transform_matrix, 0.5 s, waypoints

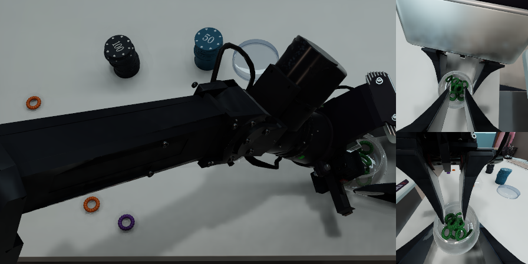R 291 -156 24, 1 93 -35, 100 -1 0, 74. L 287 -142 54, 12 -65 -75, -98 -20 2, 27. Camera 5 3 685, 45 6 -89, 0 -100 -7
right matrix: 0.001 1.000 0.005 0.291 0.355 -0.005 0.935 -0.156 0.935 0.001 -0.355 0.024; gripper: 0.074
left matrix: 0.160 -0.980 0.116 0.287 -0.731 -0.197 -0.653 -0.142 0.663 0.020 -0.748 0.054; gripper: 0.027

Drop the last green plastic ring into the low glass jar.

right matrix: 0.000 1.000 0.005 0.291 0.354 -0.005 0.935 -0.156 0.935 0.001 -0.354 0.025; gripper: 0.033
left matrix: 0.148 -0.981 0.129 0.289 -0.725 -0.196 -0.660 -0.145 0.672 0.004 -0.740 0.057; gripper: 0.026
